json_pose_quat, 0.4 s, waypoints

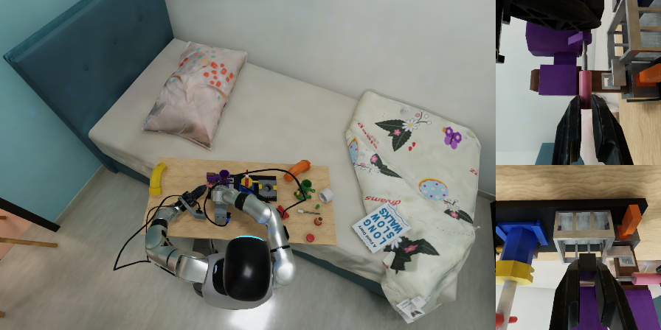R 334 92 188, 47 1 -88, -1 100 1, 14. L 345 177 189, 74 -68 -1, 1 2 -100, 11. Camera -105 -14 1226, 48 1 -87, 6 -100 2
{"right": {"position": [0.334, 0.092, 0.188], "rotation": [0.244, -0.006, 0.970, 0.005], "gripper": 0.014}, "left": {"position": [0.345, 0.177, 0.189], "rotation": [0.290, -0.279, 0.653, -0.642], "gripper": 0.011}}

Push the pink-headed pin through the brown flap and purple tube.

{"right": {"rotation": [0.244, -0.006, 0.970, 0.003], "gripper": 0.000}, "left": {"position": [0.345, 0.171, 0.189], "rotation": [0.287, -0.279, 0.653, -0.643], "gripper": 0.000}}
